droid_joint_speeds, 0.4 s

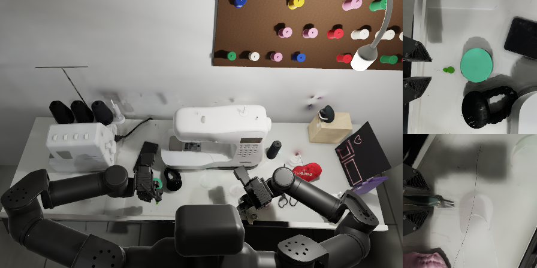R joints -44 -59 65 -119 -137 62 -70, 263 -179 31, -3 9 -100, 50 -86 -9, 30. L joints -91 72 -110 -139 158 15 76, 261 206 103, 0 0 -100, 10 -99 0, 25. Camera -15 13 1243, 46 1 -89, 5 -100 1

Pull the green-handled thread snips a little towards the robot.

[-0.01, 0.02, 0.03, 0.03, -0.02, 0.01, -0.01, 0.83, 0.00, 0.00, 0.00, 0.00, 0.00, 0.00, 0.00, 0.77]
